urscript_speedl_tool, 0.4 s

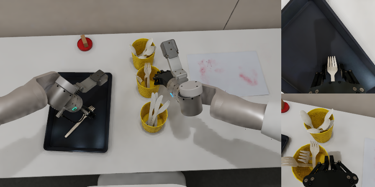R 71 749 383, -25 71 65, 94 2 34, 5. L -199 834 265, 9 99 11, 79 0 -61, 36. Camera 852, 0 93 38, 100 0 0

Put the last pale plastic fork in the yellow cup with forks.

speedl(in_tool([0.000, 0.000, 0.000, 0.00, 0.00, 0.00]), a=5) # right
rq_move(255) # right
speedl(in_tool([-0.004, 0.003, 0.010, 0.00, 0.00, 0.00]), a=5) # left
rq_move(126) # left
